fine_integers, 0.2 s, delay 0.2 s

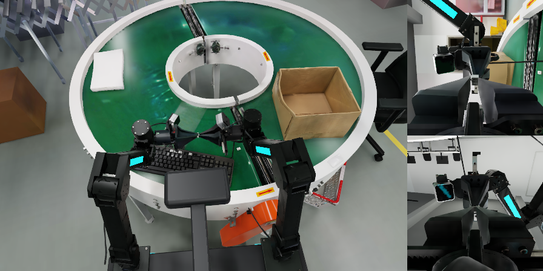R 371 -13 218, -1 100 0, -100 -1 0, 3. L 370 13 222, 1 -100 1, 0 -1 -100, 9. Camera -143 -8 961, 57 -1 -82, -6 -100 -3
37092,-1318,21842,-12160,12044,12151,334,36954,1336,22193,-181,22034,-22286,871

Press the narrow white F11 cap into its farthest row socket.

37101,-1319,21862,-12152,12060,12151,1834,36961,1332,22205,-179,22035,-22286,0
